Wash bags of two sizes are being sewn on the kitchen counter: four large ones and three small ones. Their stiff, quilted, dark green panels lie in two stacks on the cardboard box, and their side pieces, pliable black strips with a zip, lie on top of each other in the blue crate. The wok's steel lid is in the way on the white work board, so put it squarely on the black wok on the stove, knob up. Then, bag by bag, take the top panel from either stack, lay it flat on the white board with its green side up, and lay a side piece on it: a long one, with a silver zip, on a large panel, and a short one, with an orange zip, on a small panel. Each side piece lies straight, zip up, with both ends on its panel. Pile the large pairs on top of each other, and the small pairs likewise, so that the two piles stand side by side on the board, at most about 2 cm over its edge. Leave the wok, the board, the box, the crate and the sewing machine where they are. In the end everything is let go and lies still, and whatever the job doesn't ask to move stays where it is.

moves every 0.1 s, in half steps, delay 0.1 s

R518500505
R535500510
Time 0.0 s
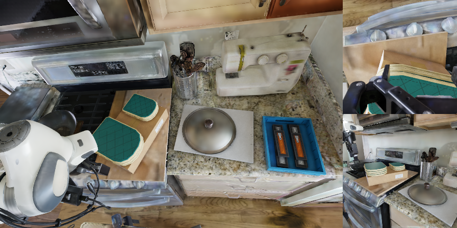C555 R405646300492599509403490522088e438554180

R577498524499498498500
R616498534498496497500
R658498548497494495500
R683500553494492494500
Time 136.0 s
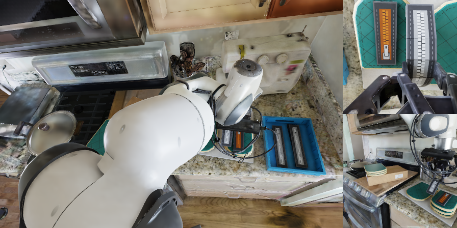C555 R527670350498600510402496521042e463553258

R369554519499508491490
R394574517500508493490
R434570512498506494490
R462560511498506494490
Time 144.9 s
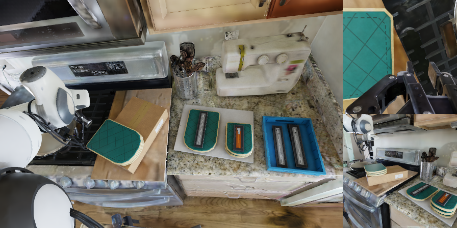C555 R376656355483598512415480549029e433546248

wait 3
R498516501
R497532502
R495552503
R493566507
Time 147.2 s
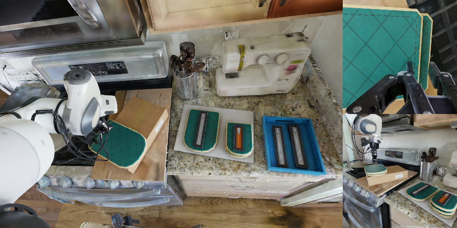C555 R397658345466594504418468548028e435543238

R670486420495488563500
R659486422494488564500
R642490429505492566500
R628498436513498568500
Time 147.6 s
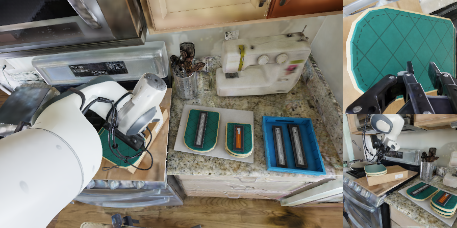C555 R425656333440580494428449547028e442543235

R593512452530510561500
R568524461543520555500
R538530466553528549507
R520532465557532544507
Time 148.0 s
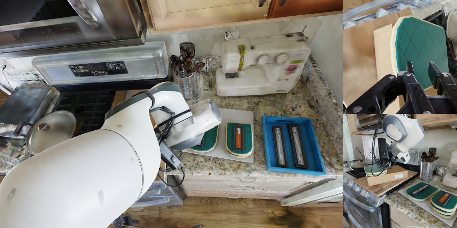C555 R441657324419558504449425542029e449544239

R513530465561536539509
R513530465562540536500
R514530470557540532505
R514532474552538528500
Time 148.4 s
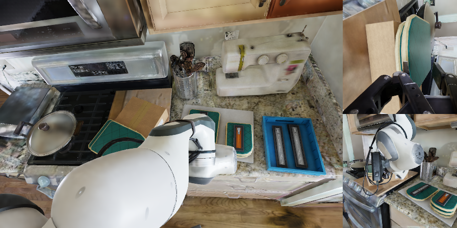C555 R443662319411535529472407525040e455545241

R505536490536530519500
R495538503527522511500
R494528509516516506500
R495516510511510502500
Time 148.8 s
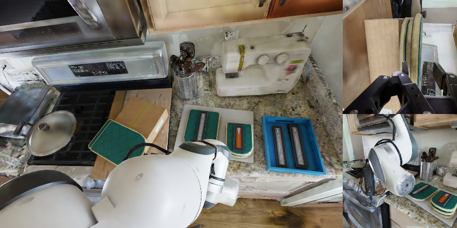C555 R444667316412520544484402513041e461547246

R498506508509510499500
R501500509509508499500
R502500511508508497500
R502500511506508498500
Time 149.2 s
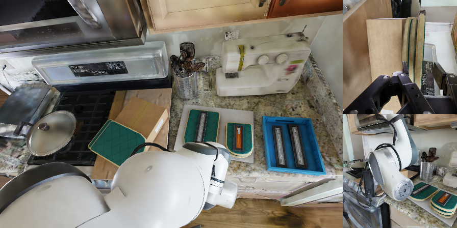C555 R443668316413518545485402511041e462548248

R500502507504508499500
R498502501503506498500
R499504496
R501504494
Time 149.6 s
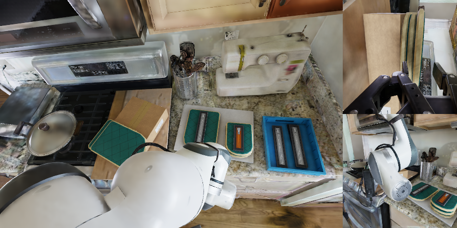C555 R443667317414516548486401508041e462548248

R502504496
hold
hold
hold
